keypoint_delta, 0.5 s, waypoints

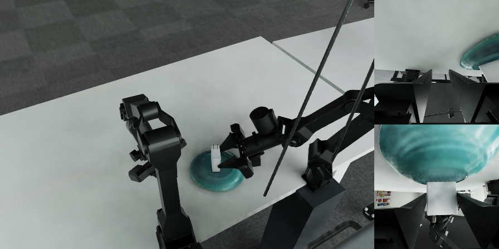R 106 807 679, -87 50 -4, 4 -1 -100, 54. L -50 796 589, 45 81 -38, 69 -5 72, 34. Camera 871, 0 70 72, 100 0 0

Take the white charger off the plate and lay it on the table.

R499499500500501525502500476 L500500500503499503497500497
